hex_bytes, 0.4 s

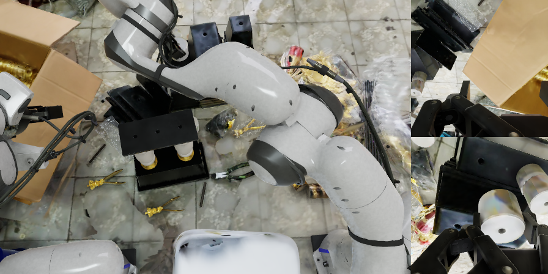R -98 878 623, 35 92 18, -46 0 89, 55. L -396 739 347, -2 88 48, -100 2 -8, 88. Camera 1134, -2 93 36, 100 2 0

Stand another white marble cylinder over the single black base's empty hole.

8FF760A498367FD8A5D2F800800800800800800014
